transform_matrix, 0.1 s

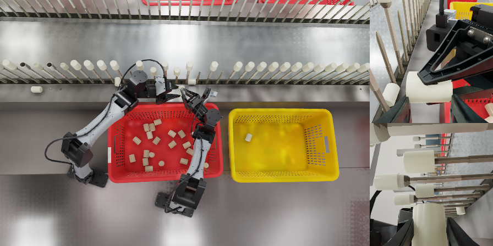R 497 -97 164, 51 86 -2, -4 0 -100, 28. L 489 -69 165, 40 -87 -27, -91 -42 2, 36. Camera 202 -146 1081, 18 0 -98, 32 -95 6
right matrix: 0.857 -0.041 0.514 0.497 -0.514 0.001 0.858 -0.097 -0.036 -0.999 -0.020 0.164; gripper: 0.028
left matrix: 0.135 -0.905 0.403 0.489 -0.240 -0.424 -0.873 -0.069 0.961 0.021 -0.274 0.165; gripper: 0.036

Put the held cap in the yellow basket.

right gripper: 0.018
left matrix: 0.133 -0.905 0.403 0.489 -0.239 -0.424 -0.874 -0.069 0.962 0.020 -0.273 0.165; gripper: 0.031
